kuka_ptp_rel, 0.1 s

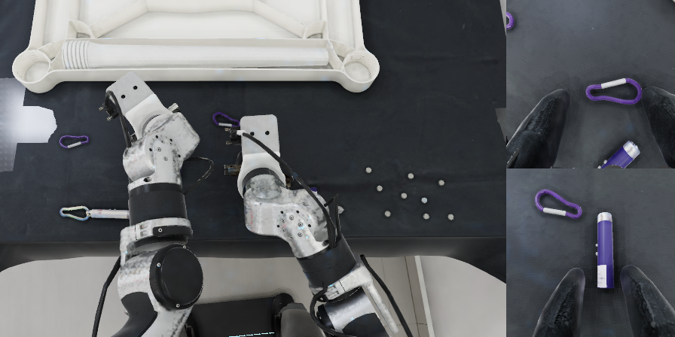R joints -47 -8 14 5 56 59 -56, 356 -51 22, 63 0 -77, 0 -100 0, 26. L joints -82 -10 52 48 -2 46 50, 412 107 25, 39 29 -87, 57 -82 -1, 57. Camera 149 -8 719, 26 -5 -96, -11 -99 3

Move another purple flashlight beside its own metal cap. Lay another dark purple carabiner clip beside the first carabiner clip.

R: PTP_REL {A1 -0.12, A2 -0.04, A3 0.19, A4 0.55, A5 -0.28, A6 -0.41, A7 0.46}
R: GRIP(27.5)
L: PTP_REL {A1 -0.01, A2 0.10, A3 -0.06, A4 0.24, A5 0.02, A6 -0.05, A7 -0.21}
L: GRIP(57.7)
